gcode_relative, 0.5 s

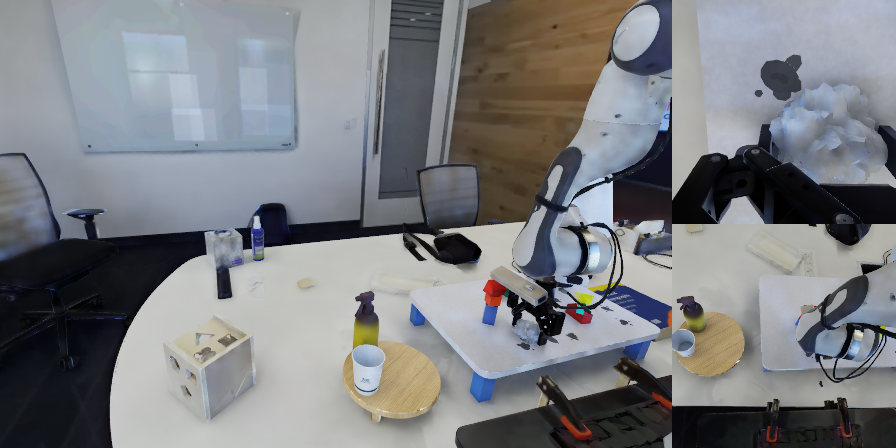R 416 -90 108, -1 -1 -100, 100 3 -1, 77. Camera -146 612 662, 90 -28 -34, -29 -96 3

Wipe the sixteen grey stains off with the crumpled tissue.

G91 G1 X43.9 Y-18.7 Z0.6 A0.1 B-0.2 C-0.2 S37.3
